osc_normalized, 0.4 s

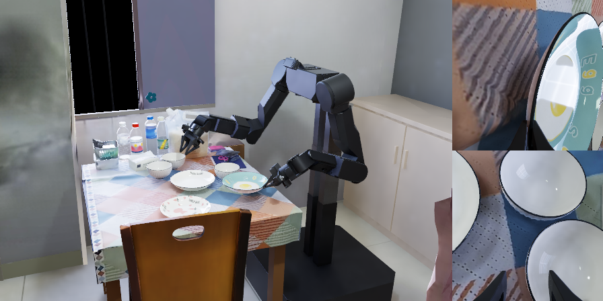R 530 -221 100, 65 23 -73, 50 -85 17, 33. L 299 207 69, 66 -41 -63, 40 -52 75, 3. Camera 974 1634 796, -31 -89 -34, -94 33 0

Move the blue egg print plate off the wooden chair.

[0.000, 0.000, 0.000, 0.000, 0.000, 0.000, 0.34, -0.279, -0.056, -0.077, -0.015, -0.003, -0.205, 1.00]
